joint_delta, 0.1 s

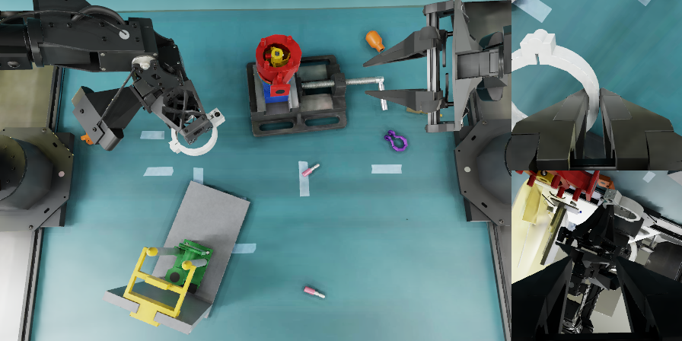R joints -23 -39 53 34 23 114, 87 -154 238, 15 84 -52, -92 -8 -39, 31. L joints 14 1 21 1 68 156, 82 136 122, 0 2 -100, 80 60 1, 7. Camera -142 2 673, 23 2 -97, -1 -100 -2

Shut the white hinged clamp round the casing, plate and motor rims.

R582540540565342400501 L467497423495566469493
